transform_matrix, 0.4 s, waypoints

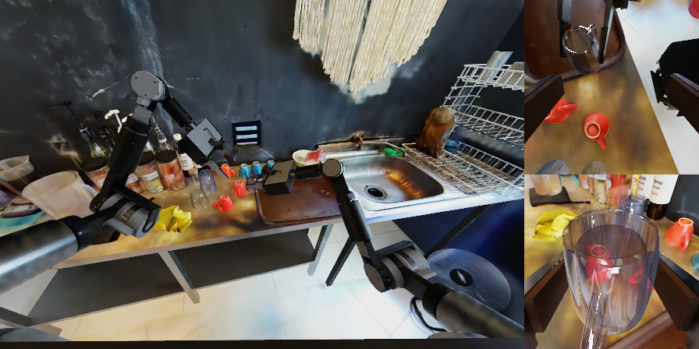R 648 36 158, 29 86 -43, 95 -32 0, 47. L 616 114 245, -10 -56 -82, -99 17 0, 74. Base. Head 0 38. Camera 129 0 595, 79 0 -61, -1 -100 0
right matrix: 0.137 0.947 0.291 0.648 0.403 -0.321 0.857 0.036 0.905 0.000 -0.426 0.158; gripper: 0.047
left matrix: -0.134 -0.986 -0.096 0.616 -0.809 0.165 -0.565 0.114 0.573 0.002 -0.820 0.245; gripper: 0.074
base: 0.000 0.000 0.000
head: 0.000 0.662

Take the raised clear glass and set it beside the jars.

right matrix: 0.080 0.984 0.160 0.612 0.420 -0.179 0.890 0.078 0.904 -0.004 -0.427 0.162; gripper: 0.004
left matrix: -0.142 -0.985 -0.102 0.616 -0.807 0.174 -0.564 0.113 0.573 0.002 -0.820 0.245
head: 0.000 0.660
